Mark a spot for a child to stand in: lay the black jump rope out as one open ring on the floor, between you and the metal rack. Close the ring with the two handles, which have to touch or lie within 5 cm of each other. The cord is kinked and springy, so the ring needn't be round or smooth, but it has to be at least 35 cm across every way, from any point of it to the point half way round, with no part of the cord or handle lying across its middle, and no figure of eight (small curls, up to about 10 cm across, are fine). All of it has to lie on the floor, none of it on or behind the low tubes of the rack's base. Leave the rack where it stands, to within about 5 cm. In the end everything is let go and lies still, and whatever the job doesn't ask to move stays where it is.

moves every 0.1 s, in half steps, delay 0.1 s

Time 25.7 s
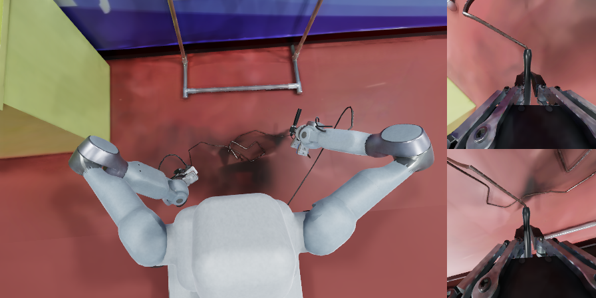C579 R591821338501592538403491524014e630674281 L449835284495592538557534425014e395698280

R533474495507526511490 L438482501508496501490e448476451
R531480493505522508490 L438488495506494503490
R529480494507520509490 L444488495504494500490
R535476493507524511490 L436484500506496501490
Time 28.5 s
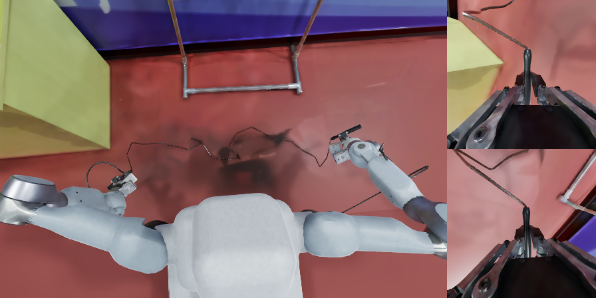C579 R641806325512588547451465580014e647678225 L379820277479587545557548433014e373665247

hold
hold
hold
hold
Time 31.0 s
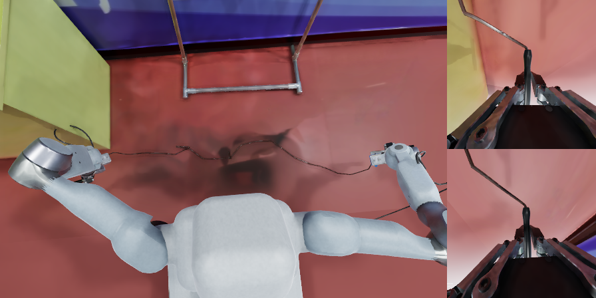C579 R697802304544587523478485596014e647676221 L332812270450584479547506412014e385660269

R556498479497510494490 L432490476492504505490e475512468
R556498475497510492490 L434490476493502505490
R557498473497510492490 L434490478493504505490
R552500474497510494490 L432488474493506505490e477512466
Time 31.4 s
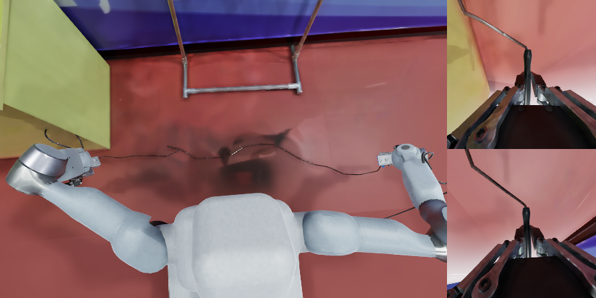C579 R707801301549585519484487598014e647676223 L320810267447581477544503410014e382662266

R552498476497508494490 L433490468493504505490e470514453
R552498476497508492490 L434492470496502504490
R550498476497510492490 L437490480496504504490
R550498478497508494490 L434488474494504503490e479516462
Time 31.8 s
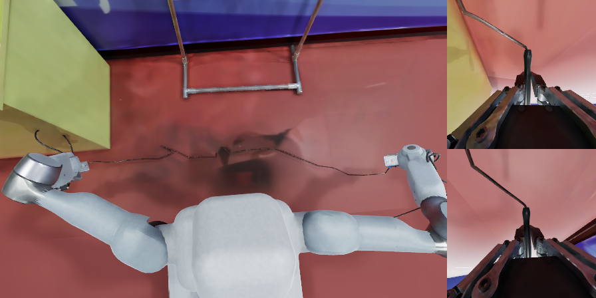C579 R718801296555582514490490599014e647676226 L305807261443578476540501408014e378665260

R550496478499508494490 L431488468492504503490e474518450
R550498474499508492490 L436490472496502504490
R548498476497508492490 L438490478496504504490
R548498476497508492490 L434490474496506504490e483522464
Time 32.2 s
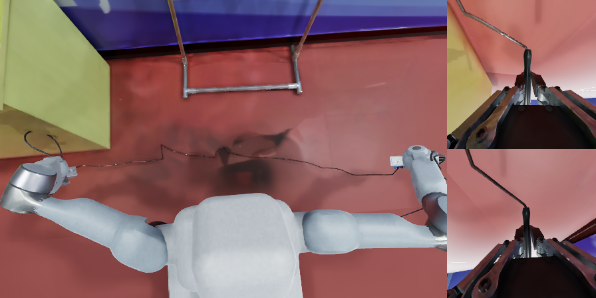C579 R726800293559580511495490599014e647676230 L293805256440576474537497407014e375668254

R548496478499508492490 L432488470496504504490e480524454
R546496474497508494490 L437490468496502502490
R546496476497506494490 L434488476496504502490
R544496480499506494490 L436488474496504504490
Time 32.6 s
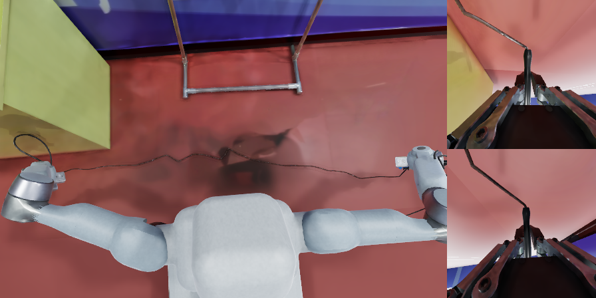C579 R735800290563577507500492600014e647677235 L280803252438574474533495406014e372672248

R530498483498504496490 L458490480e492520477
R523498486498504496490 L469494483498502502490e492516477
R521500488498504496490 L471498485498500500490
R523498488 L469494485
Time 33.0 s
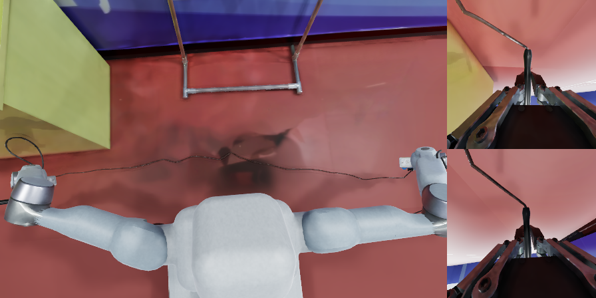C579 R741800287566575504503492600014e647678239 L270801248436572474531493405014e371676246

R521496488498502496490 L473494490498502502490
R517498487 L481496492
R513500493 L485498493
R511498491498502498490 L484498495498502502490
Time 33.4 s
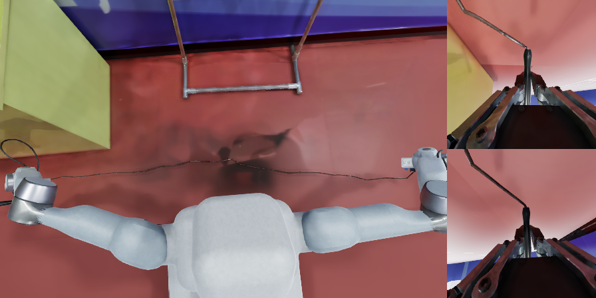C579 R744799286567574503504492600014e646678241 L265800246435572473530492405014e371679246

R511498491 L485498493
R511500491 L489498493
R511498491500502498490 L489498493
R509498493 L494500497
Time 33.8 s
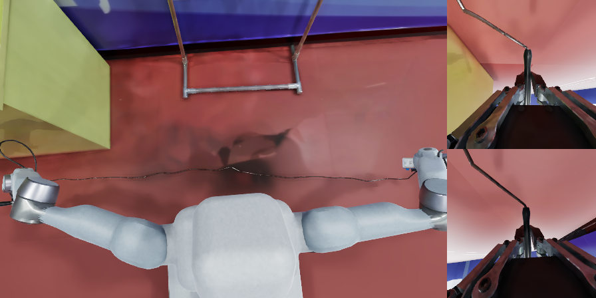C579 R746799286568573503505492600014e646679243 L262800245434571473529491405014e372680246

R504500496
R502500496
R502500496
R502500496
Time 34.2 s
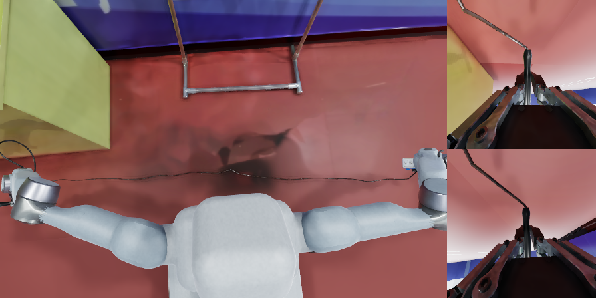C579 R746799285568573502505492599014e646679243 L262800245434571473529491405014e372681246

R502498496
hold
hold
hold
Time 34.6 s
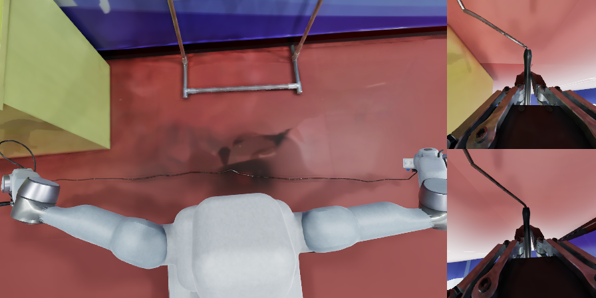C579 R747799285568573502505492600014e646679243 L262800245434571473529491405014e372681246

hold
hold
hold
hold
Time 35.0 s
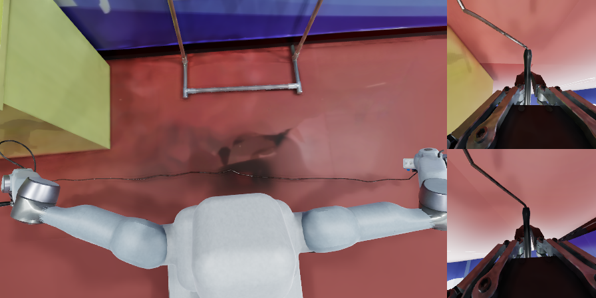C579 R747799285568573502505492600014e646679243 L262800244435571473529491405014e372681246

hold
R504502472494502499490 L497500468492498497490
R511500447490502499490 L495500437486496497490
R514500433488504499490 L493496425484496497490
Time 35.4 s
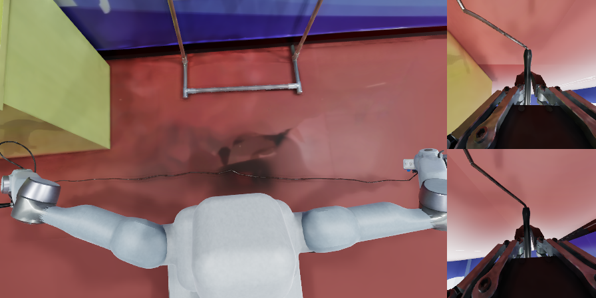C579 R747799282569573500506494600014e646679242 L262800241436571471530488405014e372682246

R512500431488504499490 L497496421482496494490
R510502437486502499490 L497496421480496494490
R508502436486502501490 L497498425480496494490
R496504457486496503490 L509498447477504490490
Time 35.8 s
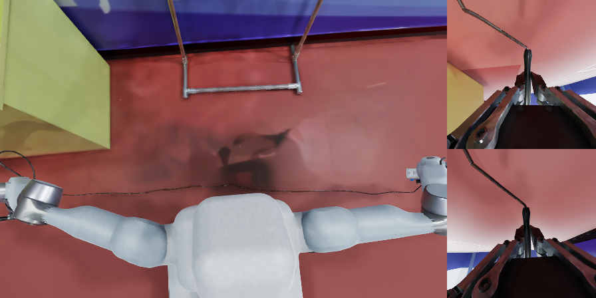C579 R750799270569572493508502600014e647678239 L262800228439570461532477408014e371684245

R484502475486490505490 L523498472471510483490e502502504
R460508498485484509490 L551504494474514480490
R446512517487480513490 L567508510480516480490
R454512524493486511490 L559510509487512483490
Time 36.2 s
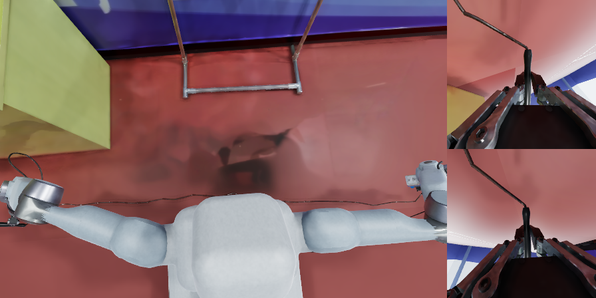C579 R746799263567573489499516599014e647677234 L268799220444567451521455413014e371683245

R454508522493486511490 L560508505489512483490e492462479
R446508521489482511490 L568506506485516483490e491458467
R450510522491484511490 L570514508489510483490
R445510533493482511490 L570514520492512481490
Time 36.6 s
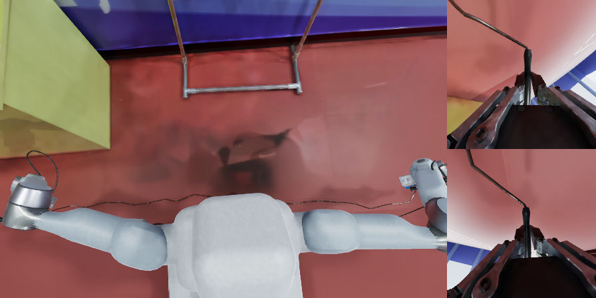C579 R736801266563577491486523596014e647676228 L279800221447568450507444417014e370675242

R443508537493480511490 L568506522490516481490e493470463
R443510537493482511490 L568506522492516481490e490476453
R446508547497482512490 L570512530496512482490
R447506554499480512490 L567508538495514484490
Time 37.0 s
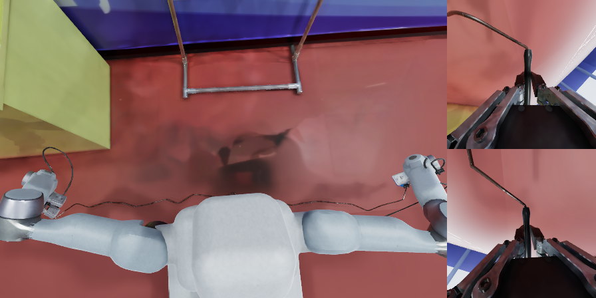C579 R726803272558581494472527592014e647675226 L292801225450571450491438422014e369670237

R447506556499482510490e499494506 L563506540495516484490e495492469
R445506557501482510490e501494512 L561506537495514484490e494498459
R445508559501480510490 L564510544497512484490
R449508556501482508490 L558506549497514486490
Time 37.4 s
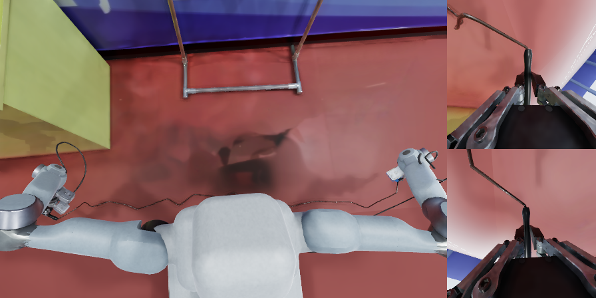C579 R716804283553585500458525587014e647675226 L303801232453574452477437426014e369668232

R447508558501482508490 L554504547497514486490e497502484
R444508561501480508490 L554504545497514486490e496506478
R448506562501482508490 L556508547501512486490
R446506562501482508490 L554504551499514488490
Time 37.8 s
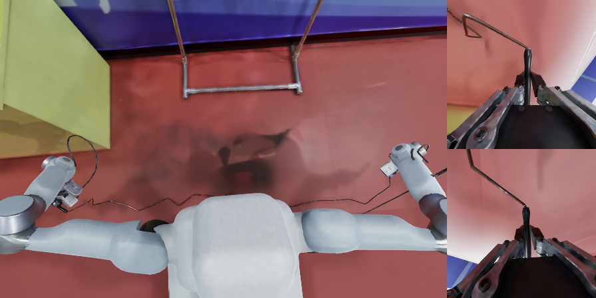C579 R706806293548588507446523581014e647675228 L314802241456577454464438431014e369668232

R448506564503482506490 L552502551497516488490
R448506562503482506490 L550504549499516488490e501498510
R447506560501480506490 L552506547499514488490e501500508
R445506559501480506490 L554506547499514486490
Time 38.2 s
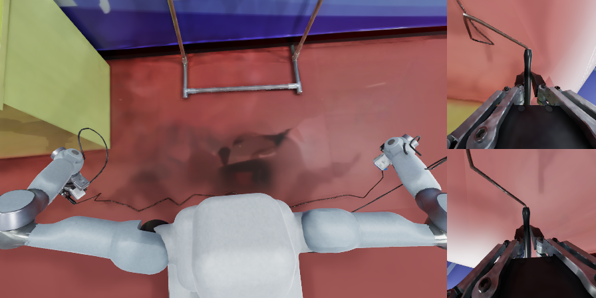C579 R696807304543589513435520574014e647676232 L323802251457580458452440436014e369666235

R445506559501482506490 L552504549499516486490
R445506557501482506490 L550504549499516488490
R443506557502480504490 L552504551499518488490
R443506553502480504490 L552504551499516488490
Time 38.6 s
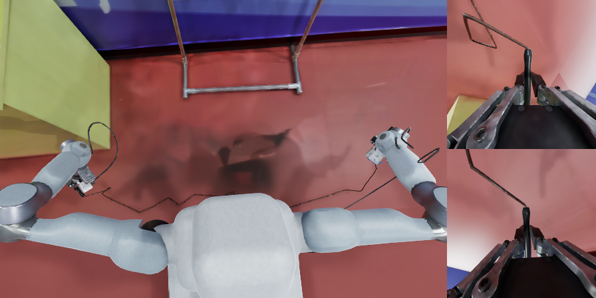C579 R686808315538591519425517564014e647677236 L333803260460583462440445442014e370665239

R439508553500478504490 L552506551499518486490
R439508551498478504490 L552506551499520486490
R437508549498478504490 L550506549499520486490
R439508549498478502490 L549506555499520486490e516490544
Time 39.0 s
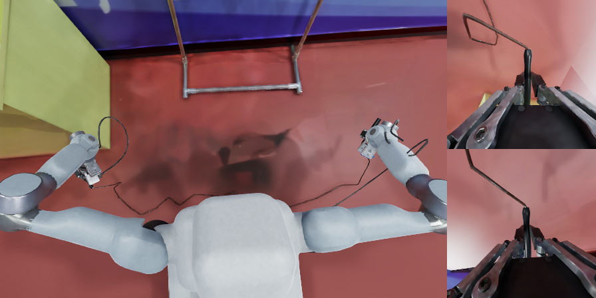C579 R675810325532592523416516552014e646678242 L343804271464587466428451451014e372664246

R438510547496478502490 L547506558499520488490e520488548
R438510547498478504490 L543506556501520488490
R440510545498478502490e494518524 L539508556503520488490
R442510541496478502490e494518526 L539510558503520488490
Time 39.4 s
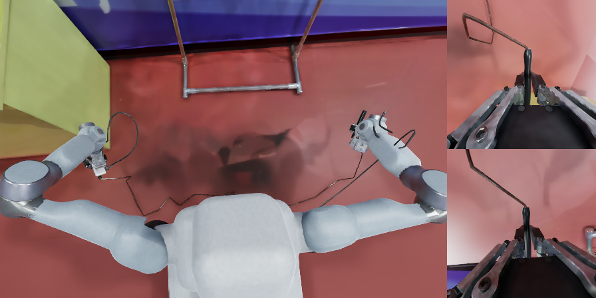C579 R663812334528593526409517538014e645680248 L352805282467590471418458462014e376662254

R440512541498478502490 L539508560503520488490e524490546
R444510539498478500490 L537510559503520488490e528488549
R445512537498478500490 L531508559503522490490
R442512539498478502490 L531510555503520490490
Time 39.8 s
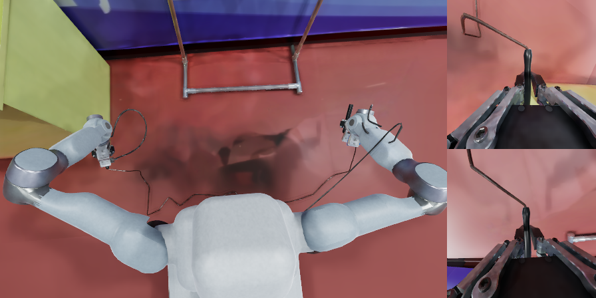C579 R652814341523593528404517522014e643683254 L360807295472593478409467474014e380661262

R445512535496478500490 L535510559505520490490
R447512535498478500490 L537512563505522490490e532494547
R445512535498478500490 L537512559505520490490e538490551
R447514533498478498490 L531510557505520492490
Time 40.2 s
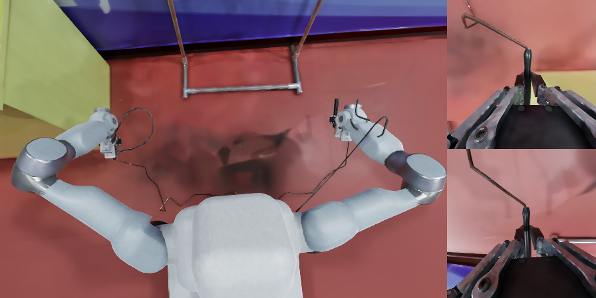C579 R640816349519594530402518506014e641685261 L369809307476596485404475487014e384661269

R443514535498478500490 L529514555505520492490
R443514531496478500490 L535514557507522493490
R445514529498478498490 L539514558507522493490e538496544
R439514531498478498490 L543514556507520493490e544496548
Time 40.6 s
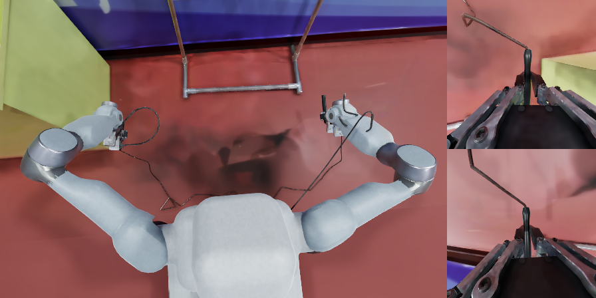C579 R629819355515594531402519490014e637687268 L376812319480598493402480502014e389662275

R439516529498480500490 L535512553507522495490
R439516529498480500490 L536516547507520495490
R440516525498478498490 L546518548507520495490
R438516523498478498490e470500546 L552518551507522495490e539508536
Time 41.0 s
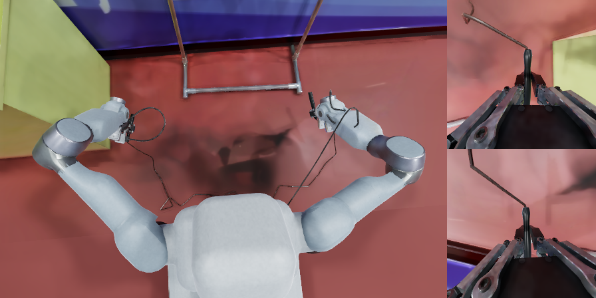C579 R616822361511594532405520474014e633689275 L384815330484599500402484516014e396663283

R436518520498480498490e466498547 L552518545507520495490e541508536
R436516520498480498490 L551520539506520499490
R436516518498480498490 L549522534506518499490
R438518519498482498490 L557522535506518497490
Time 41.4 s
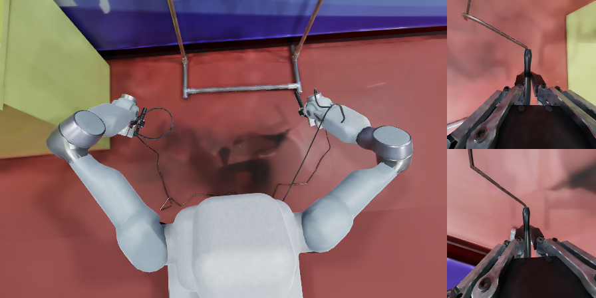C579 R603826365507594532411521460014e626690283 L395819340488599507405486529014e403665289

R436520515496482500490 L559524535506518497490
R439520511496482500490 L559524533506518497490
R441520513498484498490 L561526531506518497490
R439522511498484498490e456504538 L559526531506516497490
